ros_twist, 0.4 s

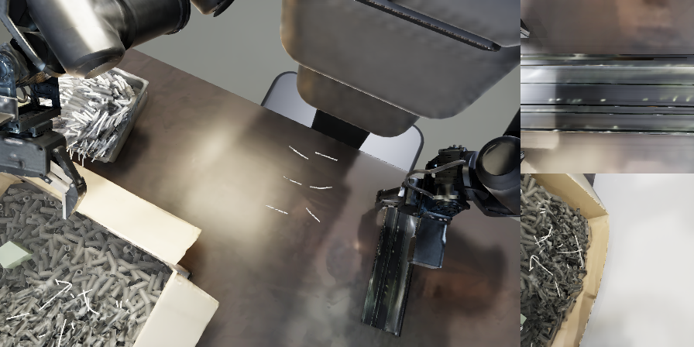R 356 -338 260, 78 20 -59, 26 -96 1, 107. L 48 190 7, 9 1 -100, 16 -99 1, 98. Camera 305 -7 849, -24 -11 -96, -44 90 0

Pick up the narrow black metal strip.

right_twist: {linear: {x: 0.000, y: 0.000, z: 0.000}, angular: {x: 0.00, y: 0.00, z: 0.00}}
right_gripper: {position: 0.107}
left_twist: {linear: {x: -0.002, y: 0.003, z: -0.023}, angular: {x: 0.01, y: 0.01, z: 0.02}}
left_gripper: {position: 0.097}
